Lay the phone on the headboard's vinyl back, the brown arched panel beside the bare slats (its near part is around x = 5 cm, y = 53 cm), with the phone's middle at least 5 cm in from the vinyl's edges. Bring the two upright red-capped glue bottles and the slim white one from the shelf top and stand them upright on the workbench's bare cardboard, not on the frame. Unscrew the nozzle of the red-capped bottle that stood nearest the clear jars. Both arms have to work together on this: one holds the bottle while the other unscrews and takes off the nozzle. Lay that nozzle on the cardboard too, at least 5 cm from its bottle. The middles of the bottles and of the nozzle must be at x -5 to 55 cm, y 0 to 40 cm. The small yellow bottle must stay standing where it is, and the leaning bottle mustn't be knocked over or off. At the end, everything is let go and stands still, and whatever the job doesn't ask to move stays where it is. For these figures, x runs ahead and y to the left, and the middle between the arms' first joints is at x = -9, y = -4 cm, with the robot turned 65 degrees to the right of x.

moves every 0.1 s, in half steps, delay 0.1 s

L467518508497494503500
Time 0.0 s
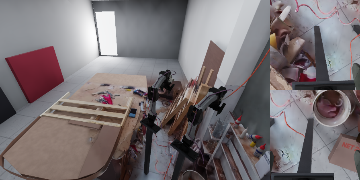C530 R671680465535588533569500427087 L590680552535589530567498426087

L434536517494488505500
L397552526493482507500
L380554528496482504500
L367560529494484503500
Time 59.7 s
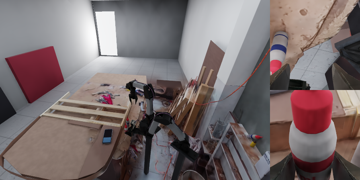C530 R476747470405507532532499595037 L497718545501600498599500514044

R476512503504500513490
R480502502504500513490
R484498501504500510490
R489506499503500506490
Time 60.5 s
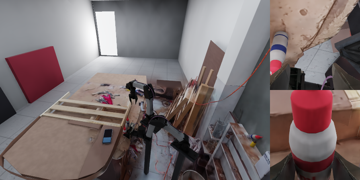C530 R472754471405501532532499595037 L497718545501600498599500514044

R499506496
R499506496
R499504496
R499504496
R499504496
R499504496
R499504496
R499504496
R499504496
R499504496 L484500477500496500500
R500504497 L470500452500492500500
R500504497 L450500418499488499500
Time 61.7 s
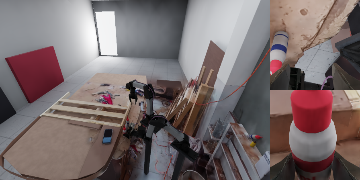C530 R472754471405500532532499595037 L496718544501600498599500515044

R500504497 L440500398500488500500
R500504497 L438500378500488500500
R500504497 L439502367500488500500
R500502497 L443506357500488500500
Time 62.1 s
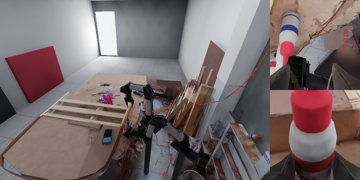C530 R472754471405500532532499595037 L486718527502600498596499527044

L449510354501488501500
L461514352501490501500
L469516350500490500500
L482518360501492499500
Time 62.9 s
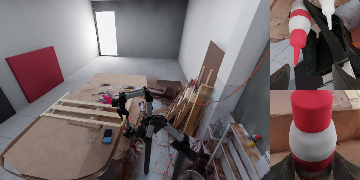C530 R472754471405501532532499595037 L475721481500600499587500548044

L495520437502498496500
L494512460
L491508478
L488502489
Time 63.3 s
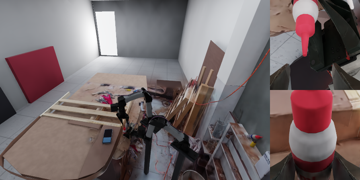C530 R472754471405501532532499595037 L476724472503600500586497550044

L489500491
L489500491
L489500491
L492500494
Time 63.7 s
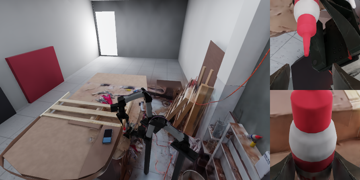C530 R472754471405501532532499595037 L476724472503600500587497549044

L494500497
L496500498
hold
hold
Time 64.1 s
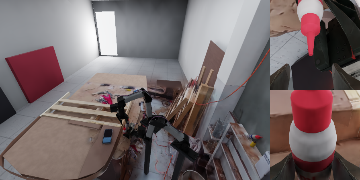C530 R472754471405501532532499595037 L475724471503600500587498550044

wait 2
L499530501
L497558503
L511578506
L526584511503500489500
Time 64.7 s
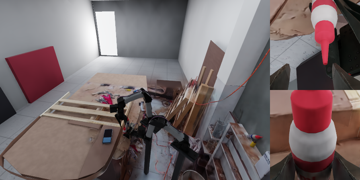C530 R472754471405501532532499595037 L471729470498600498587503550044

L524572511503500489500
L524562511502500490500
L519544509503500492500
L519536509503500492500
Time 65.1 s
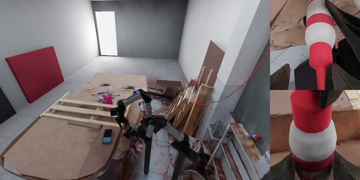C530 R472754471405501532532498595037 L472736470499600499587502550044

L519534509503500492500
L517530509503500492500
L517520509502500493500
L518516508502500493500
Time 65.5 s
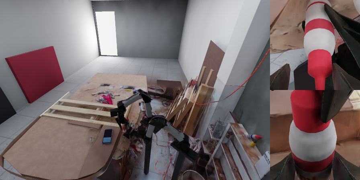C530 R472754471405501532532498595037 L472738471500600499587501550044

L515512508
L511508506
L507504505
L504502502
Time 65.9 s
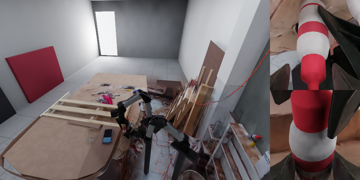C530 R472754471405501532532498595037 L474740471502600500587499550044

hold
hold
L501500501500498500460
L501500501500498500460
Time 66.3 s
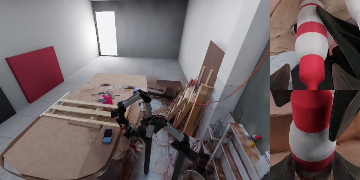C530 R472754471405501532532499595037 L474740471502600500587498550034

L500500500500498500476
L500500500500500500477
L500500500500500500477
hold
L499500499500480500490
L499500499500460500490
L499498499500424500490
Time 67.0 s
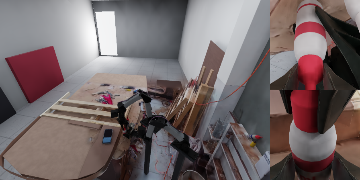C530 R472754471405501532532499595037 L475740471502600500585498553024

L497498500500396500490
L494498500501378501490
L497500500501368501490
L497498500501364501490
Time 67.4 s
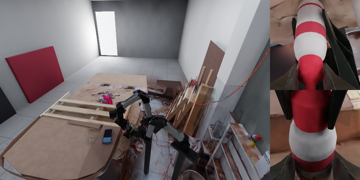C530 R472754471405501532532499595037 L474740471502600499552499585024

L497498500501362501490
L497498500501362501490
L496496501501362501490
L497494503501362499490
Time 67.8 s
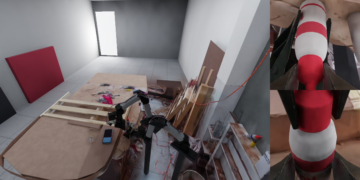C530 R472754471405501532532499595037 L474740470501600499489501599024

L497494503501362499490
L497496503501380499490
L497498506501400499490
L500492506503434497490
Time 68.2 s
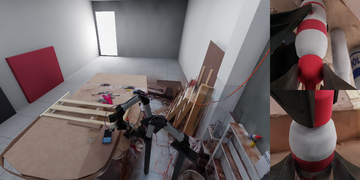C530 R472754471405501532532499595037 L474739469502600500428501569024

L500486506501460499490
L498478504501480501490
L496470504501490501490
L496472504503496503490
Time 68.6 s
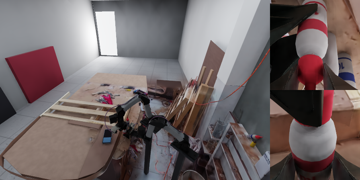C530 R472754471405501532532500595037 L474738469503600500418503557024

L494476503
L494480503
L496480504
L496480504
L494480503
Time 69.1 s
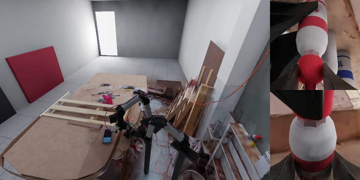C530 R472754471405501532532500595037 L474737469503600500417503556024

L494484503
L494488503
L494492503
L494492503
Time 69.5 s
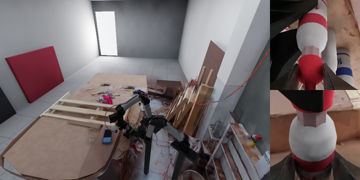C530 R472754471405501532532500595037 L474736469503600500417503556024

L497492503
L497494503
L496496501
hold
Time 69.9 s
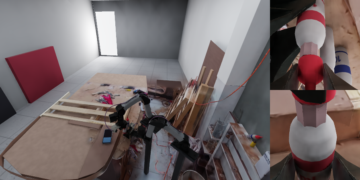C530 R472754471405501532532500595037 L474735470501600501417500556024

L500506497
L503506494
L504506496
L504506496
L504476496497512497490
L504446496497524497490
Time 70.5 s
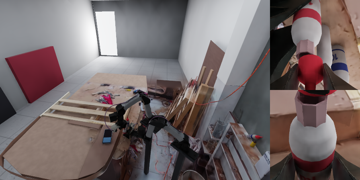C530 R472754471405501532532499595037 L474734470501600503417500556024

L502430514494552503490
L502430536493576507490
L520454573494602505490
L528468593495618510490
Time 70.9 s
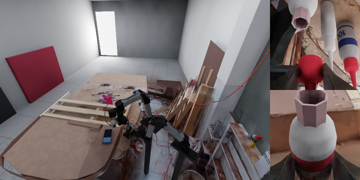C530 R472754471405501532532499595037 L476725476504600504433500575024

R501498501497500500524 L543484610495628507490
R501496501497500500524 L555498615496632501490
R499492501499500501520 L554504613494634500490
R485456513502504514500 L548504610496632501490
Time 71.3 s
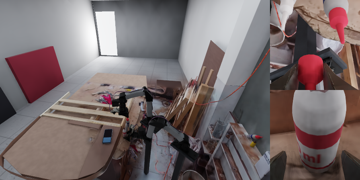C530 R474760469405508530530499595060 L482722498502600502494498600024

R483450520503506516500 L546508607496632501490
R485450522503506516500 L543512604497630503490
R506448516503506516500 L537546588497628503490
R525446510503506516500 L530578572497626503490
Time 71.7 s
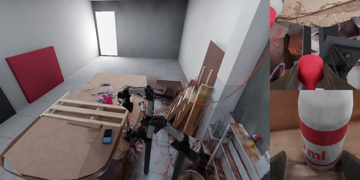C530 R474760468405507529529499596060 L490723519502600501561498579024

R555452499501506510500 L526604538494600500490
R565438495502506511500 L519614515494578500490
R573414491502506511500 L510610493493546498490
R577398490504506513500 L511602488490528495490
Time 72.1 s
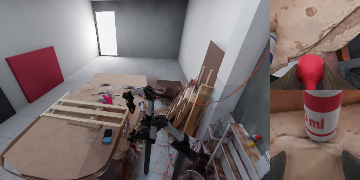C530 R485759465405508529529499596060 L493739529499600502591500540024

R568384492503506516500 L509590483490516495490
R558380496505506517500 L509580486492510497490
R548396500503506516500 L508568485492508497490
R542410502503506516500 L509560486492506497490
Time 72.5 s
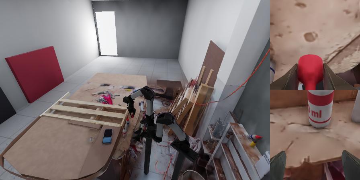C530 R499746460405508529529499596060 L493754529500600502594499534024

R524432508504506513500 L511552485492506497490
R508448512502506511500 L511546485493504498490
R498458513502506511500 L508540485493504498490
R498462515502506511500 L508538485493504498490
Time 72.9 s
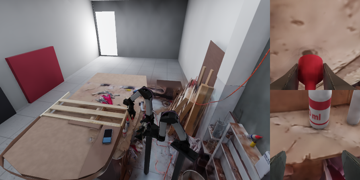C530 R502742459405506529529499596060 L494761529500600501594499533024

R498462515502506511500 L508528485493504498490
R498462515501506510500 L511520485492504497490
R497466511502504509500 L508514485493504498490
R498476507501502507500 L506512486493504498490
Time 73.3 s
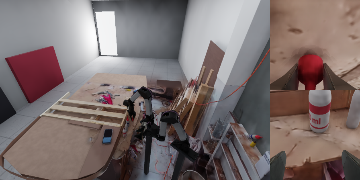C530 R502740459404504529529499596060 L494763528501600501594499533024

R500492506 L506512486493504498490
R500498506 L505512488494504500490
R500500506 L505510488494504500490
R500500506 L503504492
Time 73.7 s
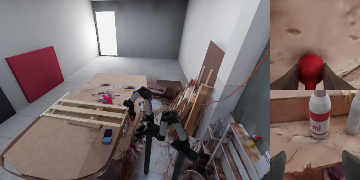C530 R501738459404502529529499596060 L494764528501600500595499532024

R500500506 L502502496
R500500506
hold
hold
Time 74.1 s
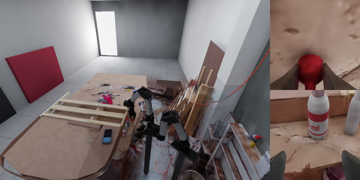C530 R502738460405502530530499595060 L495764527501600499595499531024

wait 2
L501500499499498499525
L500496500499498499525
L500480500500498500521
L497460503
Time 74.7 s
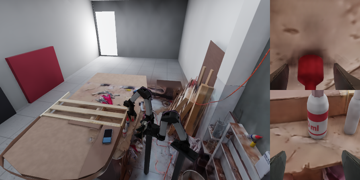C530 R502738460405502530530499595060 L495764526502600497595499531048

L491436508
L478414517508500509500
L469390531512498513500
L467376538513498515500
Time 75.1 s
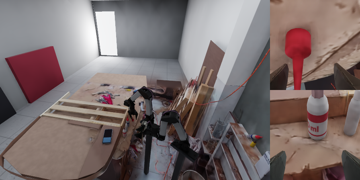C530 R501738460405501530530499595060 L498757524507599493595495531048

L478370553513498515500
L485370567513498515500
L494384570512496513500
L495396566512492513500
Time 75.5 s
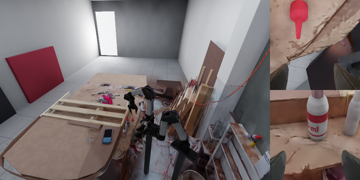C530 R501738460405501530530499595060 L498740529506600493596496528048

L493426546514490512500
L490452531512490511500
L493468517510492508500
L493470517510494508500
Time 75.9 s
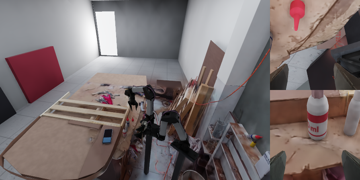C530 R501738460405501530530499595060 L498732534504600494596497529048

L491470517511494509500
L491470517511494509500
L494476514510496508500
L497484508507496505500
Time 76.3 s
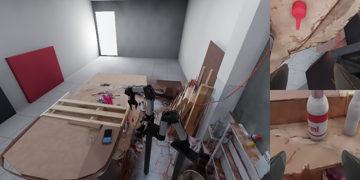C530 R501738460405501530530499595060 L497730536502600496595499530048

L500492506
L503498503
hold
hold
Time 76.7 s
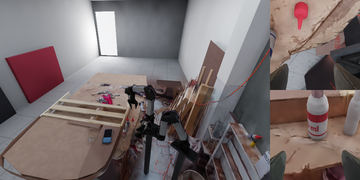C530 R501738460405501530530499595060 L497729536500600498595500532048

hold
hold
hold
hold
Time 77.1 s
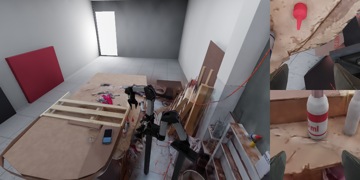C530 R501738460405502530530499595060 L497729536501600499595500532048

hold
hold
hold
hold
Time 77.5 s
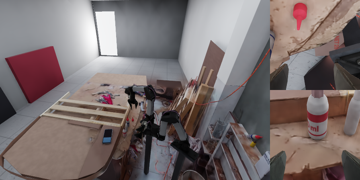C530 R501738460405502530530499595060 L497729536501600499595500532048

hold
hold
hold
hold
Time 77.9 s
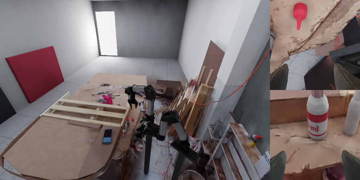C530 R501738460405502530530499595060 L497729536501600499595500532048

hold
hold
hold
hold
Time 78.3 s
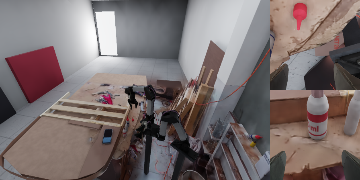C530 R501738460405502530530499595060 L497729536501600499595500532048

done
